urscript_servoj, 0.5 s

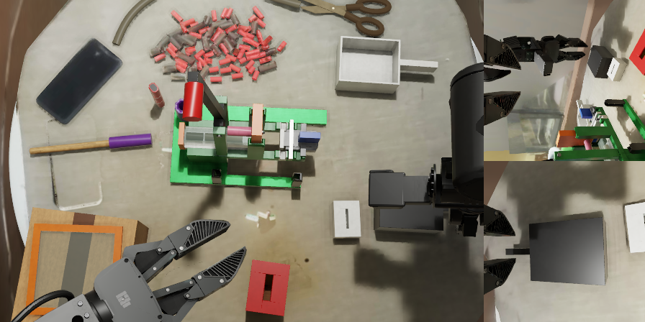R joints -115 -46 157 -129 -85 54 -14, 235 -350 71, -7 -26 -96, 96 -26 0, 30. L joints 18 74 -22 -154 -136 -15 5, 235 2 279, 32 -88 -34, 93 36 -5, 30. Camera 176 -3 1005, 20 -4 -98, -20 -98 0
servoj([-2.0081, -0.7965, 2.7426, -2.2486, -1.4831, 0.9502, -0.2379]) # right
rq_move(185) # right
servoj([0.3225, 1.2862, -0.3841, -2.6870, -2.3823, -0.2630, 0.0810]) # left
rq_move(184) # left

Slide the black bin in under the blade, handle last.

servoj([-1.9800, -0.7940, 2.7450, -2.2236, -1.4558, 0.9365, -0.2195]) # right
rq_move(183) # right
servoj([0.2896, 1.3064, -0.4266, -2.6876, -2.4328, -0.2401, 0.0756]) # left
rq_move(183) # left
